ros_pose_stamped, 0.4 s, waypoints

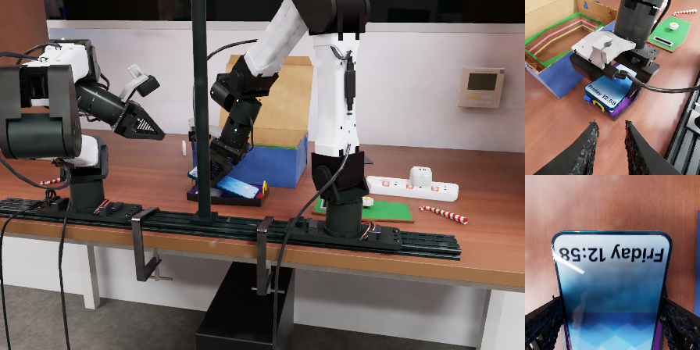R 184 40 47, 1 40 -92, 100 -2 0, 76. L 113 145 157, 49 -69 -54, -82 -57 -1, 21. Camera -749 -257 367, 93 19 -31, 20 -98 1
right_pose: {position: {x: 0.1842, y: 0.0402, z: 0.0475}, orientation: {x: -0.700, y: -0.685, z: -0.145, w: 0.143}}
right_gripper: {position: 0.0757}
left_pose: {position: {x: 0.1135, y: 0.1454, z: 0.1570}, orientation: {x: 0.775, y: -0.409, z: 0.429, w: 0.219}}
left_gripper: {position: 0.0211}

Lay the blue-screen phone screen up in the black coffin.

right_pose: {position: {x: 0.1848, y: 0.0326, z: 0.0472}, orientation: {x: -0.698, y: -0.685, z: -0.151, w: 0.144}}
right_gripper: {position: 0.0342}
left_pose: {position: {x: 0.1131, y: 0.1448, z: 0.1576}, orientation: {x: 0.772, y: -0.411, z: 0.432, w: 0.220}}
left_gripper: {position: 0.0219}
